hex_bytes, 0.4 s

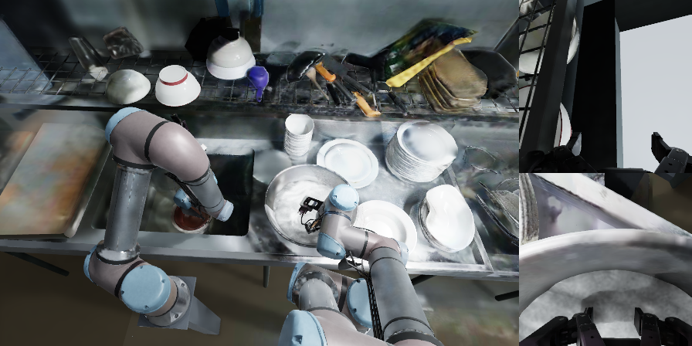R 213 962 392, -5 99 12, -92 0 -40, 50. L -323 696 685, -34 -88 32, -6 -32 -95, 87. Camera 1002, 0 83 55, 100 1 0

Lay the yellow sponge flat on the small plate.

7EC7FF740800800800E4680080080080080080000F
